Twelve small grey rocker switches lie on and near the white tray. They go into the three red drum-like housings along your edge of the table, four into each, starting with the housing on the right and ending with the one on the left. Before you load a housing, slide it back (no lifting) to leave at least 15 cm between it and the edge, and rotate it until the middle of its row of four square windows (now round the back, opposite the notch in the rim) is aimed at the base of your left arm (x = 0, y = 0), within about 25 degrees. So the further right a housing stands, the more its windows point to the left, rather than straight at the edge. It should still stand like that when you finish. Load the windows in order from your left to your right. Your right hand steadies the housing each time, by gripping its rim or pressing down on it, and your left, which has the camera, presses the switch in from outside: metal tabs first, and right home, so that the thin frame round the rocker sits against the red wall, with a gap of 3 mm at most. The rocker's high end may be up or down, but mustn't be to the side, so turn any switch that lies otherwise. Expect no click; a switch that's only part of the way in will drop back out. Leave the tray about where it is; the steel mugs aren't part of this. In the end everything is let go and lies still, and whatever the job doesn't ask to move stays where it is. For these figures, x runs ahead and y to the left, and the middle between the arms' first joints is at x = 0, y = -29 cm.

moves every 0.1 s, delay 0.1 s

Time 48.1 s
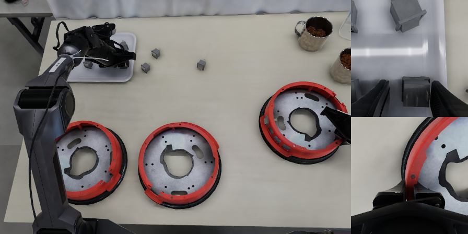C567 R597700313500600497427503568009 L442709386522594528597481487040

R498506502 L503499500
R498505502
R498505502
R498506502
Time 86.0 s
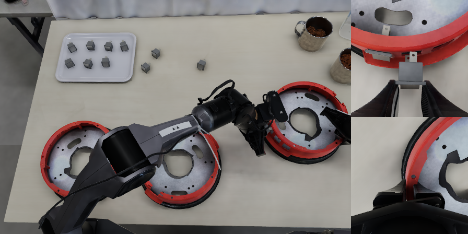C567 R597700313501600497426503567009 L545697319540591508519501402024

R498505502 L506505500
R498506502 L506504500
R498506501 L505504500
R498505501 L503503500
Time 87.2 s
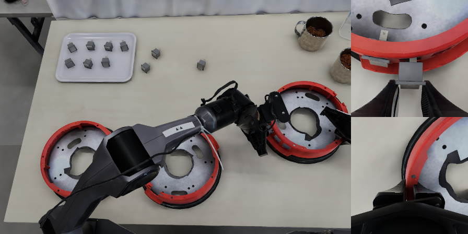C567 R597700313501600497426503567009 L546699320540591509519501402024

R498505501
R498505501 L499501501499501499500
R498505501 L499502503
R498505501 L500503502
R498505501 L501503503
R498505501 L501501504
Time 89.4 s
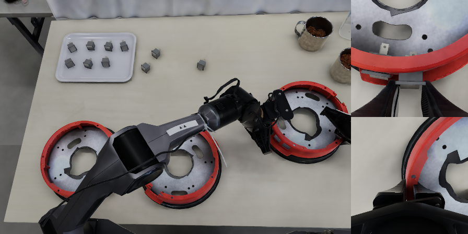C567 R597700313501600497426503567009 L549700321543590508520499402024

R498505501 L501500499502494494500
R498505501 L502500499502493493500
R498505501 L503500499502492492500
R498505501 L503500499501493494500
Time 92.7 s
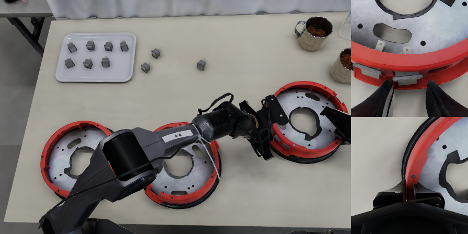C567 R597700313501600497426503567009 L550700319551584516531499405032

R498505501 L491503503500499502494
R498505501 L492503503500499502494
R498505501 L496502503500500502488
R498505501 L501501504500500501488
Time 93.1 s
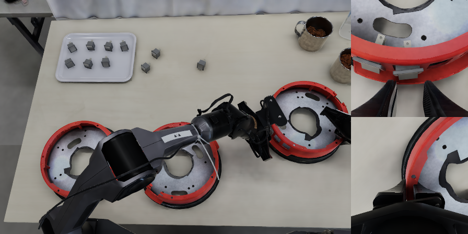C567 R597700313501600497426503567009 L549701319550585516531500405023

R498505501 L503500504500500501488
R498505501 L503502504500500502490
R498505501 L501506503499499503492
R498505501 L501507503
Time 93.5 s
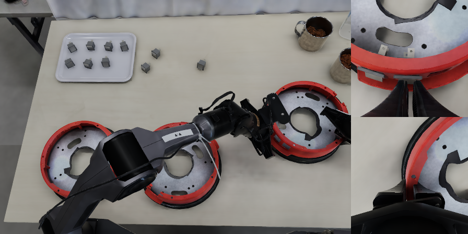C567 R597700313501600497426503567009 L551699320550585516531500405003

R498505501 L501506503
R498505501 L502506503500500501505
R498505501 L499505502500500500505
R498505501 L496505502
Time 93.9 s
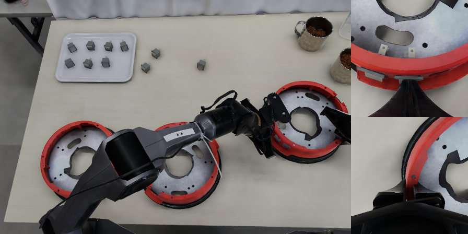C567 R597700313501600497426503567009 L551699320549586516531500405001

R498505501 L493505502
R498505501 L494504502
R498505501 L495502502
R498505501 L498499503
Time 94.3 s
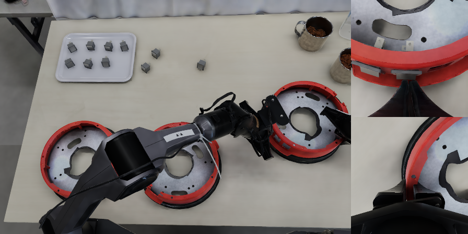C567 R597700313501600497426503567009 L550701319549586515530499405001

R498505501 L498499503
R498505501 L498499503
R498505501 L498499503
R498505501 L498499503
R498505501 L498500502
R498505501
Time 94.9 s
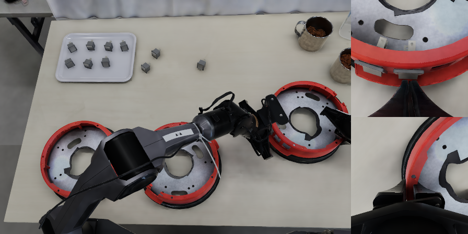C567 R597700313501600497426503567009 L549701320549586515531500405001

R498505501
R498505501
R498505501
R498505501
R498505501 L497492501500499499500
R498505501 L493484503500498498500
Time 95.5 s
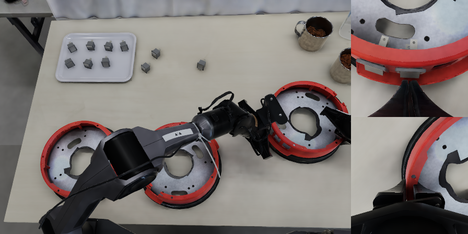C567 R597700313501600497426503567009 L549701320549586515531499405001

R498505501 L489481516499495495520
R498505501 L486481529499492492520
R498505501 L484484536498490491509
R498505501 L482488539499489491523
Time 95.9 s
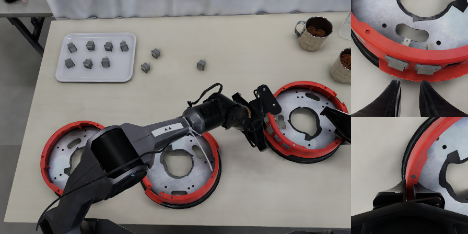C567 R597700313501600497426503567009 L545694327554582519538496408021

R498505501 L482490538500489491523
R498505501 L482490538500489491512
R498505501 L488493526500492494500
R498505501 L486494526501492495500
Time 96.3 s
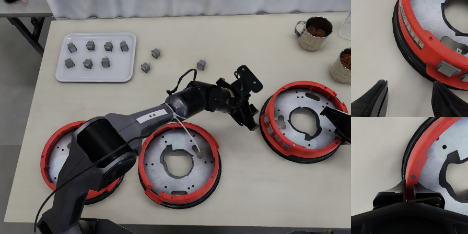C567 R597700313501600497426503567009 L538691339559577526549492413043

R498505501 L482494529501491495500
R498505501 L479494533502489494500
R498505501 L484495526501492495500
R498505501 L482496527502491496500
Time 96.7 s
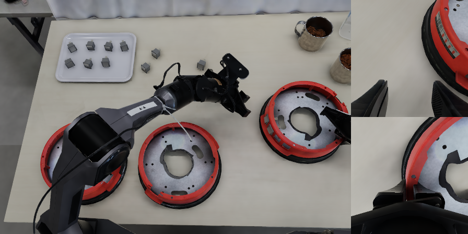C567 R597700313501600497426503567009 L532689349560573534558490419043

R498505501 L479496528502490496500
R498505501 L476496532502489496500
R498505501 L482496524501492497500
R498505501 L479496525501491497500
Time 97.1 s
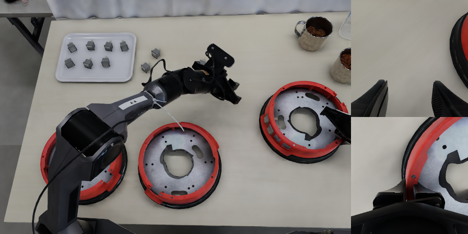C567 R597700313501600497426503567009 L525688358559569542566489426043

R498505501 L475497525502490497500
R498505501 L471497528502489497500
R498505501 L479498521502492498500
R498505501 L476498522501491498500
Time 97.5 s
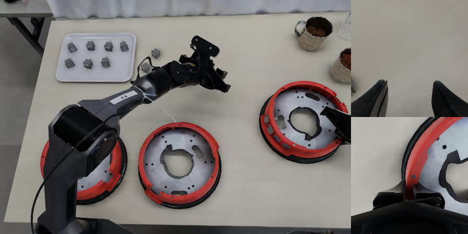C567 R597700313501600497426503567009 L517687366555567550574489433043

R498505501 L473498523502490498500
R498505501 L469499525502489498500
R498505501 L476499519501492499500
R498505501 L473499518501491499500
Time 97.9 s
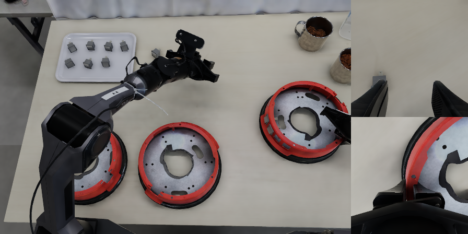C567 R597700313501600497426503567009 L507687373550564557581489442043

R498505501 L470500518501490499500
R498505501 L466501520501488500500
R498505501 L475501515501491500500
R498505501 L472500515500491500500
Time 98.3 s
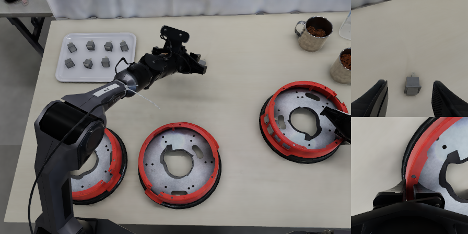C567 R597700313501600497426503567009 L497687379543564564587490451043

R498505501 L468501515500490500500
R498505501 L463501517500488499500
R498505501 L472501513500491500500
R498505501 L470501512500491500500
